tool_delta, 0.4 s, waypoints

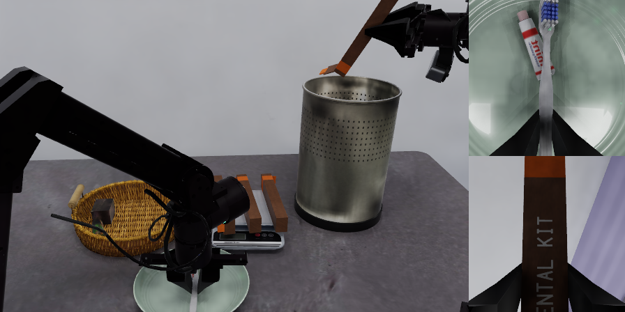R 254 115 801, -87 4 48, -46 26 -85, 35. L -68 516 567, -4 97 23, 100 3 3, 9. Camera 545, 0 42 91, 100 0 0

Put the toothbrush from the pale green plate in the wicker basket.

R508485499503500506495 L504500481499501500491
